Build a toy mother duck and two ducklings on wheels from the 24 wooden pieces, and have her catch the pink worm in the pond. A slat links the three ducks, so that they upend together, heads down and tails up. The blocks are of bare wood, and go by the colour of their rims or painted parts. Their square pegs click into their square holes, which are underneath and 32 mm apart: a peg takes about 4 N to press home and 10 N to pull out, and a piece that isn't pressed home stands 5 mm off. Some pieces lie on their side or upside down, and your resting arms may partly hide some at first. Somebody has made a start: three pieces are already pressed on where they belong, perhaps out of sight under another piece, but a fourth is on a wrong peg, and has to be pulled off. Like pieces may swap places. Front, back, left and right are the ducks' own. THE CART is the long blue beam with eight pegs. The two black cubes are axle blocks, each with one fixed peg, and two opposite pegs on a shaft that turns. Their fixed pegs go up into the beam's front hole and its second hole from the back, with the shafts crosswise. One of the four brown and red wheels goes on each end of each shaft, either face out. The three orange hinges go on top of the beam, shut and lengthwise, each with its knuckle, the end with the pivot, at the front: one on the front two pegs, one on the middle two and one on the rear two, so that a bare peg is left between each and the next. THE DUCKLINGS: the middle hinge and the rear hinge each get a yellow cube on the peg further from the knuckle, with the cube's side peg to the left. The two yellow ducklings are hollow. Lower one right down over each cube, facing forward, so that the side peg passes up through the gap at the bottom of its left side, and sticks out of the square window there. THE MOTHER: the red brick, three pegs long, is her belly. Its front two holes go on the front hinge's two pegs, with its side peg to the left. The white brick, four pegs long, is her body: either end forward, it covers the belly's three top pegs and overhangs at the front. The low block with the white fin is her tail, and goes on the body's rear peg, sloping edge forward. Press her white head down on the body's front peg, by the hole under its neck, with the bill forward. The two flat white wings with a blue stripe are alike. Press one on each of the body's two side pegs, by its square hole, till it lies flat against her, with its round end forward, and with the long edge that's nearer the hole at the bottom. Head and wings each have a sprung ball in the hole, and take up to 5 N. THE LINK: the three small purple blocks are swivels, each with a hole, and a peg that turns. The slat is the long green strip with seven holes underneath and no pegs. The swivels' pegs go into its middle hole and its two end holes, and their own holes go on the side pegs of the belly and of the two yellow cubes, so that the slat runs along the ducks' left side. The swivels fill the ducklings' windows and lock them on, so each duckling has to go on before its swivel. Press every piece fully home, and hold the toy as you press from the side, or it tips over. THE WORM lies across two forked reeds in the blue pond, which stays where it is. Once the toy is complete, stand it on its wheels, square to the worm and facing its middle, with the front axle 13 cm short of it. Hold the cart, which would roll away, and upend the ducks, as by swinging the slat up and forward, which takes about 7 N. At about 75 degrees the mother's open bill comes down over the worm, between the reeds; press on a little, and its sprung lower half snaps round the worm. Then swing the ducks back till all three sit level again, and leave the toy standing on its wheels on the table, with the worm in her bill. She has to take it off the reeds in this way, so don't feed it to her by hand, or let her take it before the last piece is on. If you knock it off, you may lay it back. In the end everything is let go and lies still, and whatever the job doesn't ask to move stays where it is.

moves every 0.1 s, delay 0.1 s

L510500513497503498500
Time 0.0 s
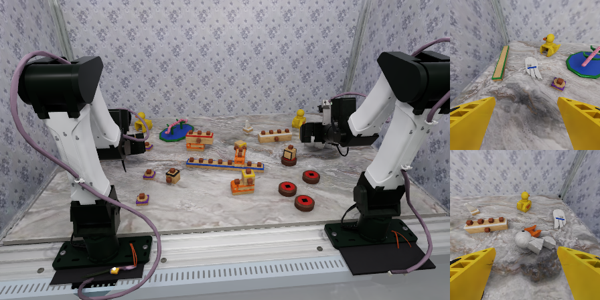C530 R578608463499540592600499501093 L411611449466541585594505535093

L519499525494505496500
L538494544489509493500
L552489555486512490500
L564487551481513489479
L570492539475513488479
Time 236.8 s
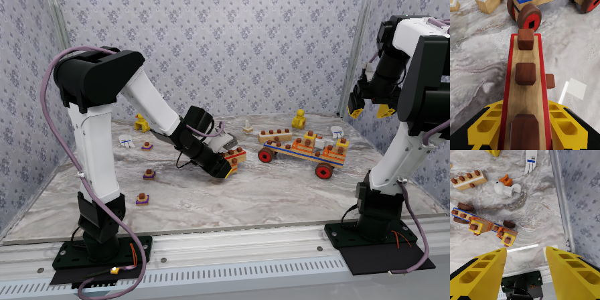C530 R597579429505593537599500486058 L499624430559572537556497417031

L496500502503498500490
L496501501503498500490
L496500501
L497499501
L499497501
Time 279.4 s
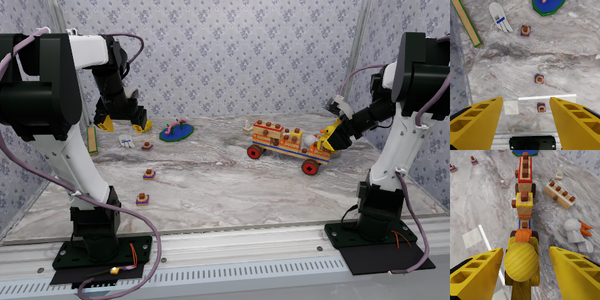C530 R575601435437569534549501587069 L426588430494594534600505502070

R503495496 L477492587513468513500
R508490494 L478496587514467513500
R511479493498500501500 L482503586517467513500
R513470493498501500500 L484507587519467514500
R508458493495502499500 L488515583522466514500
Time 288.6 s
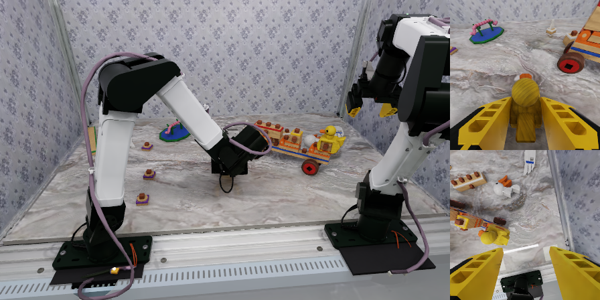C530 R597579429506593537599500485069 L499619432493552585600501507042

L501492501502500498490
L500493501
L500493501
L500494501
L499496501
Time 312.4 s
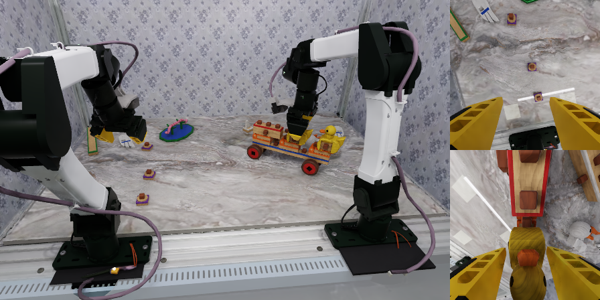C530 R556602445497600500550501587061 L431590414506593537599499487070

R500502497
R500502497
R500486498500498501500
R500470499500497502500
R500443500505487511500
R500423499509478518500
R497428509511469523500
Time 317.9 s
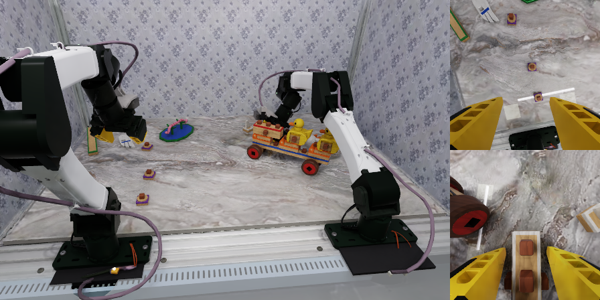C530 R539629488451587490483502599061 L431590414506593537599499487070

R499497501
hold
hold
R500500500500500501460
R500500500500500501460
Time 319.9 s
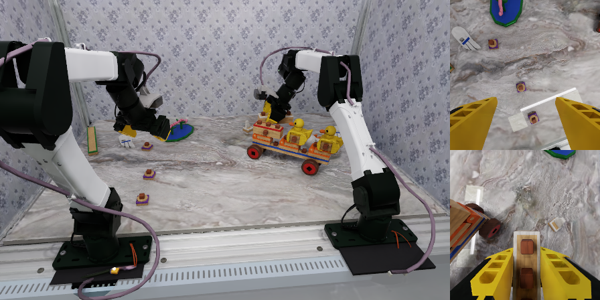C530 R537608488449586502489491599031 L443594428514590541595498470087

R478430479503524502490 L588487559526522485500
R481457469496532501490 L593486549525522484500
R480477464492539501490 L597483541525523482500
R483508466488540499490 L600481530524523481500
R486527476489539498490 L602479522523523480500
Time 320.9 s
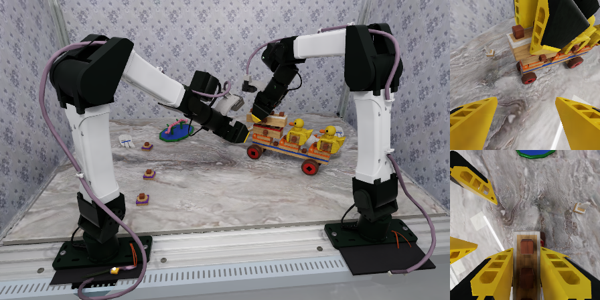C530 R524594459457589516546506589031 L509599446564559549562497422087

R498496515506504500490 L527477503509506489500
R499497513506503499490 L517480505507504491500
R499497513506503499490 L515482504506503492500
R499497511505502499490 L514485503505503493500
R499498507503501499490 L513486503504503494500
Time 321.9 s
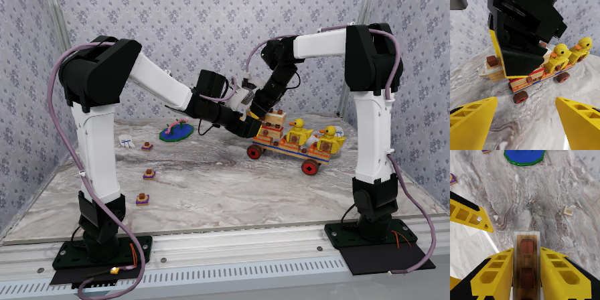C530 R524593463458588524550501587031 L518592446574546549556498417087

R499499501 L499503500
L498503500
L498502500
R500502500 L499502500
R500502500 L499502500
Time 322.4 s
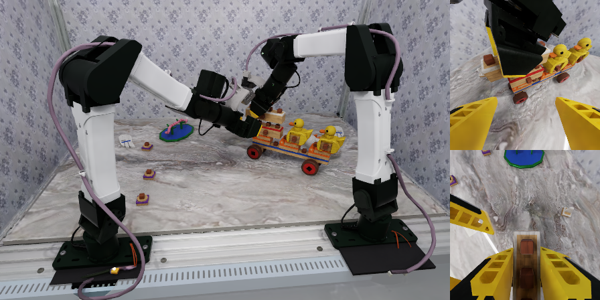C530 R523592464458587524550500587031 L518592446574546549556498417087

R500503499 L499502500
R500503499 L499502500
R500504499 L499502500
R500504499 L499502500
R500504499 L499502500
R500504499 L499502500
R500503499 L499502500
R500503499 L499502500
R500503499 L499502500
R500502499 L499502500
hold
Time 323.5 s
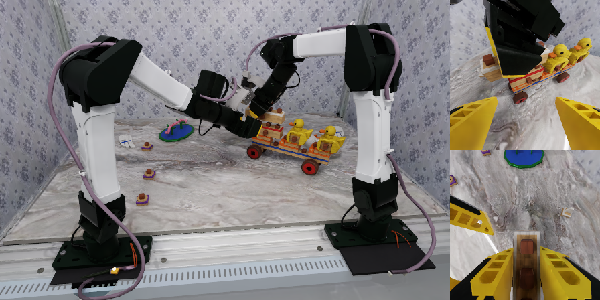C530 R523592464458587524550500587031 L518592446574546549556498417087

hold
hold
R500503498
R499505498499500501490
R499505498
R499505498
R499505498
R499505498
R499504498
R499503499
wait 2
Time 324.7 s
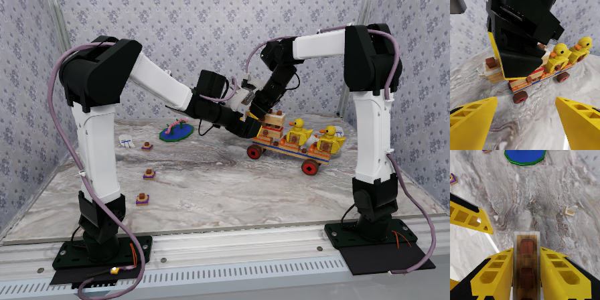C530 R523594463458588523550502587031 L518593446574547549556498417087

hold
hold
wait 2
R500502500
R500505500499500499490
R500507501
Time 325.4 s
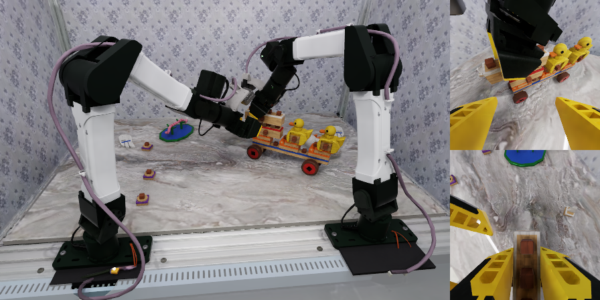C530 R523594464457587523550502587031 L518593446574547549556498417087

R500507501498500499490
R500507501
R500507501
R500504500
R500503500
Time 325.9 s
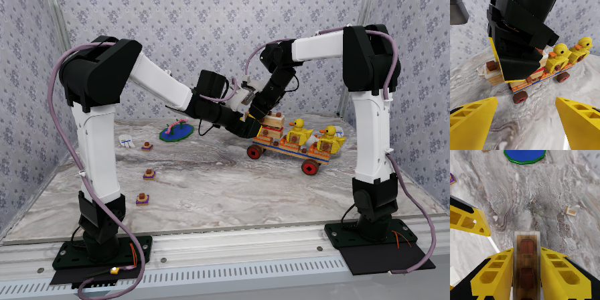C530 R523596464458588522550502587031 L518593446574547549556498417087

R500502500
R500502500
R500502500
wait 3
R502507497498500498490
R504514494496500497490
R506521491494500496490
R508527488492501495490
R510532485491501494490
R511536483489501493490
R513539482488501492490
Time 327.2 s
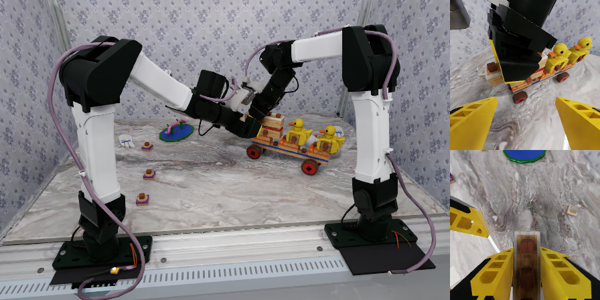C530 R523597464458588522550503586031 L518593446574547549556498417087

R513538481488501492490
R514540480487501491490
R515542479487501491490
R515543478486501490490
R517545476485501489490
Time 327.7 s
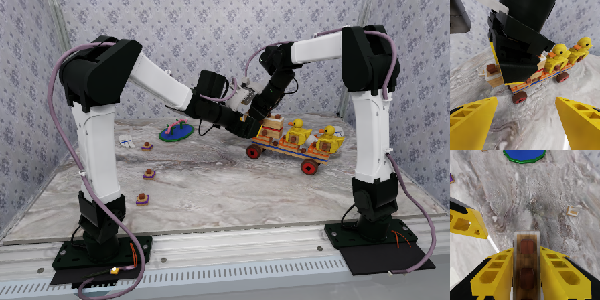C530 R522597464457587523550502587031 L518593446574547549556498417087

R519548473483501488490
R519548473483501488490
R519548473483501488490
R519548473483501488490
R520548473483501488490
R519548473483501488490
R520548473483501488490
R520548473483501488490
R520548473483501488490
R520548473483501488490
R520548472483501488490
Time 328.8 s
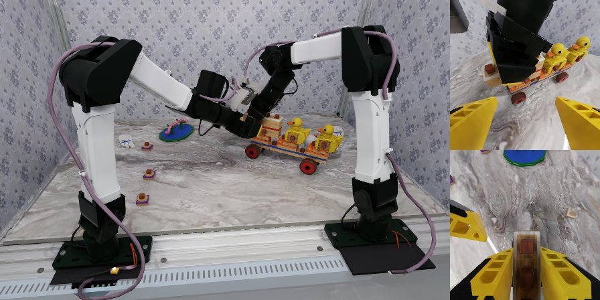C530 R522597465456587524550502587031 L518593446574547549556498417087

R521548472483501487490
R521548472483501487490
R521548472483501487490
R521549471483501487490
R521549471482501487490
R522550470482501487490
R522550470482501487490
R522550470482501487490
R522550470482501487490
R522550470482501487490
R523549470482502487490
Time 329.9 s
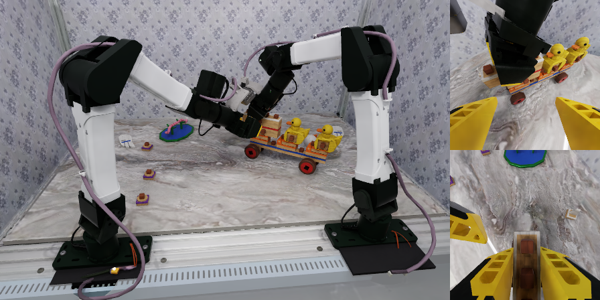C530 R521597465455586524550501587031 L518593446574547549556498417087

R524550470481502487490
R524550470481502487490
R524549470481502487490
R518537477486501490490
R512525485491501493490
R508516490494500496490
R503508495497500498490
R502505497498500499490
R501502498499500499490
R501502498
R501502498
R501502498
R501502498
R501502498
R501503498
R501502498
R501502498
R501502498
R501502498
R501502498
R501502498
R501502498
R501502498
R501502499
R501502499
R501502499
R502502499
R502502499
R502502499
R501502499
R501502499
R501502499
R501501499
R501502499
R501501499499500500528 L483499505498496502500
R501501499499500500528 L467498510496492505500
R501501499499500500524 L440497512492486508500
R501497502 L419491514490480510500
R499492504504500502500 L407484506490478512470
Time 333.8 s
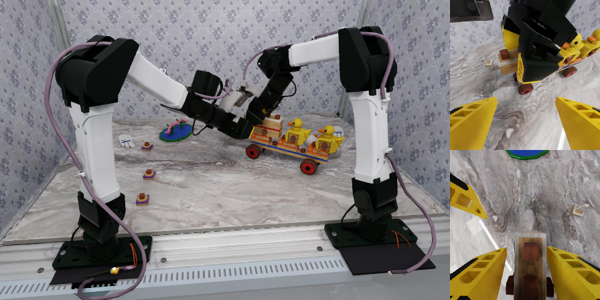C530 R522600463457588520549504587058 L508596449567554551563495423087

R499492504504500502500 L406485496488478512470
R505478501504500502500 L407491483485479513462
R510465499504500502500 L408496474483479514476
R527450491503506501500 L410497464482479514488
R542436486503512500500 L411495458481479513500
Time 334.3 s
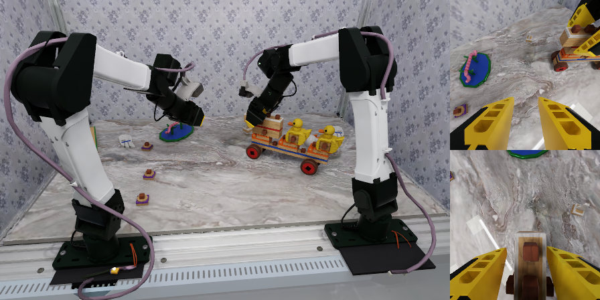C530 R523599463458589519550505587058 L471592450541570558585495447035

R561438475502520499500 L424488477484482510500
R573448468502526498500 L437482499486485508500
R579470457499531496500 L475480534495495504500
R580489449495533495500 L506487558502503500500
R575501445494534494500 L531499566506510498500
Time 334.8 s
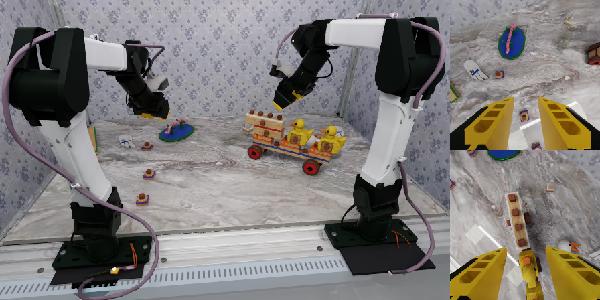C530 R547582452466589531571503571058 L447588451520582553595497469035

R572504443496535494500 L545500571510513496500
R562509446497533495500 L558496573516515494500
R554513450498531495500 L564492574520516492500
R536520467499522496500 L569496570521517491500
R522526480500515497500 L571499567520517490500
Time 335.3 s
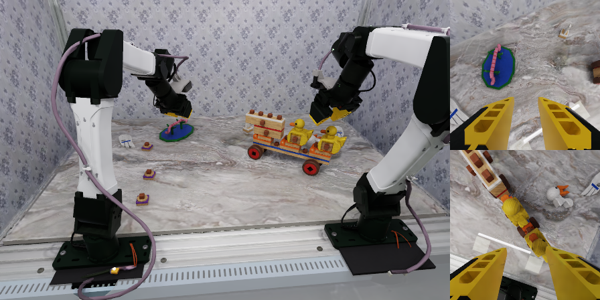C530 R570586430483592534593503538058 L463598476529579554590496457035

R512517493501509498500 L575503561520517490500
R508505504504506498500 L577505556521517489500
R506493511508504499500 L580508548521518489500
R505492511508504499500 L582511543521518488500
R505493510508503499500 L576509535520517489500
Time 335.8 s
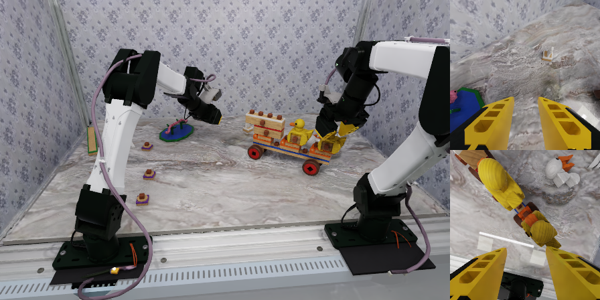C530 R573593424487595529595503531058 L491612495546567557580496440035

R505493509507503499500 L570507528518515489500
R504494508506503499500 L556499524516512491500
R503496505504502499500 L545494524514509492500
R501499503 L529485519512506493500
L517481514509504495500
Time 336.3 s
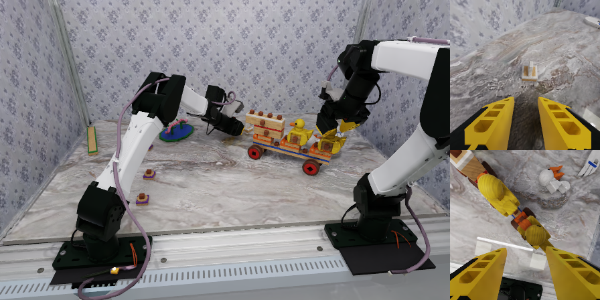C530 R574591426489593535596501528058 L511624502558558557572497430035

L511480508507504496500
L510481508507504496500
L510483506506504496500
L509484506506503497500
L508487505505503497500
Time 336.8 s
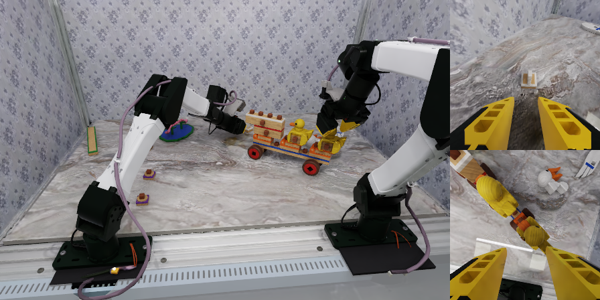C530 R575591427489593536596500528058 L514622504561554559570498429035

L505492503503502498500
L503498501
L501503499
L500503499
hold
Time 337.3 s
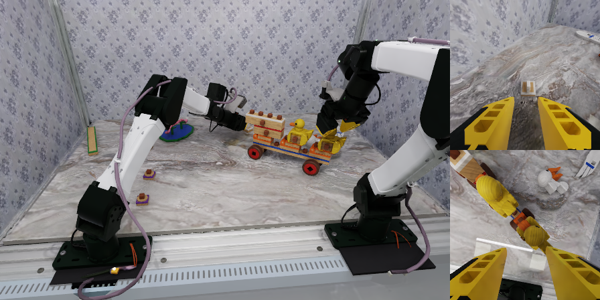C530 R575591427489593536596500528058 L515619505563550559569499427035

hold
hold
L505504503
L509508507
L513511510
L513516509
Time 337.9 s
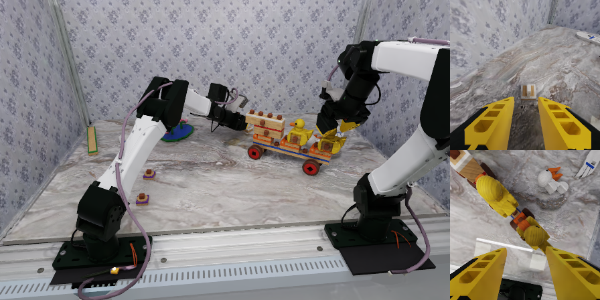C530 R575591427489593536596500528058 L517619507564548560568500427035

L509517506497499502500
L505516504496498503500
L500513501495498503500
L497509500495497503500
L495508499496497503500
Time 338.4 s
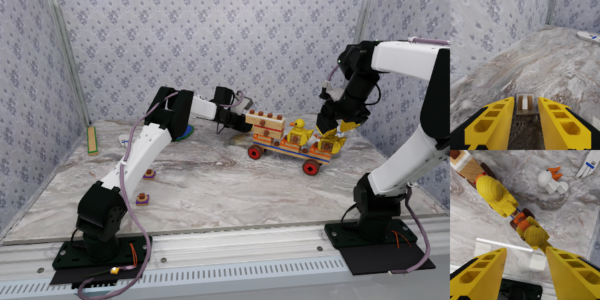C530 R575591427489593536596500528058 L522622510566547559567500426035

L495508499496497502500
L495507499496497502500
L495507499496497502500
L495506500497497502500
L496504500498498501500
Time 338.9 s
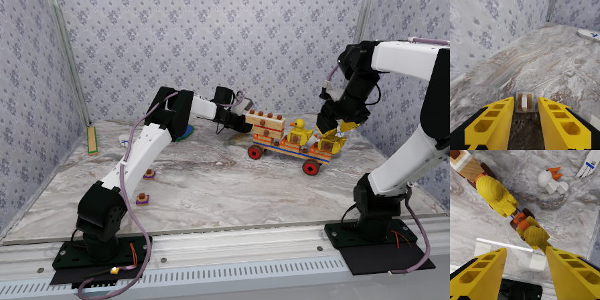C530 R575591427489593536596500528058 L522623509565549558567499426035

L498502500
hold
hold
L500500500500500500466
L500500500500500500466
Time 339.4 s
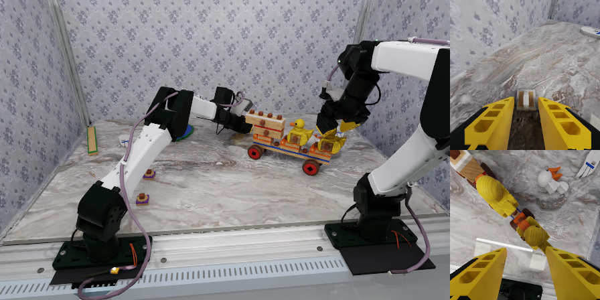C530 R575591427489593536596500528058 L521624510564550559568500427035

L500500500500500500487
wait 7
R507496501500504500500 L500494500
R514491502500507500500 L500487501
R525485504500513500500 L500479501
R532478506500518500500 L500471501
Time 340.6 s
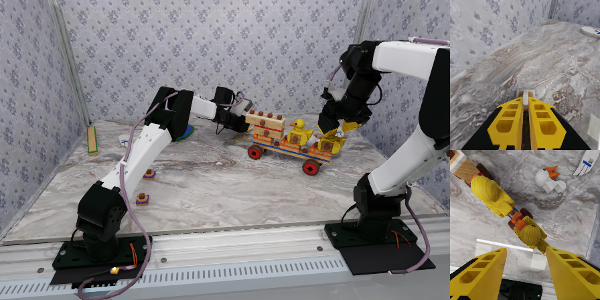C530 R576591427490593537597500526058 L521624510563550559568499427005

R536473506500520500500 L501459503502500498496
R537475504499521500500 L502449504504500497496
R534481500497520500500 L502434505507500496496
R530484498496518500500 L502421504509500495496
R524486497497515501500 L501404503511500494496
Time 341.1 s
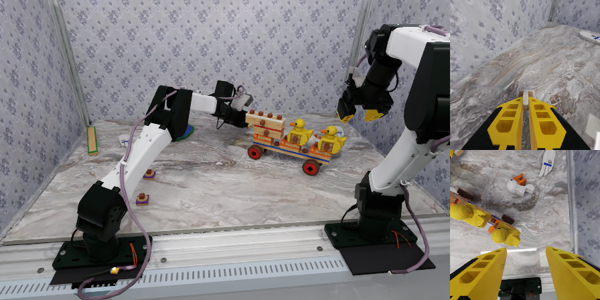C530 R591582429501592540600500498058 L522618510563552558569499427005

R521488497497513501500 L501387502513500492496
R513492497497508500500 L504375494514499491496
R507495499497505500500 L505374485513498492496
R503497500498502500500 L509386468509496493496
R503496500 L513398456506494495496
